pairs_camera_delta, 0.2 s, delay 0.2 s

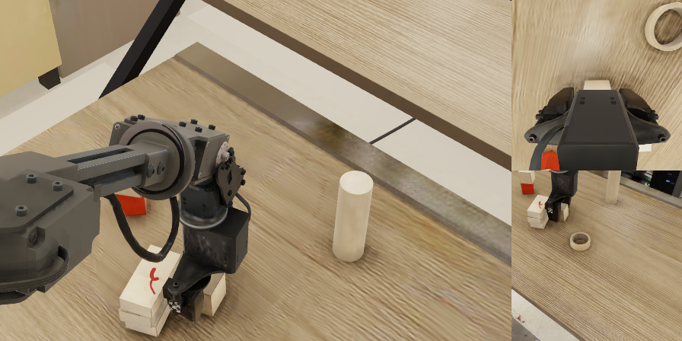R -46 98 690, -3 70 71, -41 64 -65, 50. Camera 576, 0 -71 -70

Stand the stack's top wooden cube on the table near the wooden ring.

position x=+0 y=+2 z=+2 rotation rx=+0.1 ry=-0.3 rz=-0.3 grip=-2
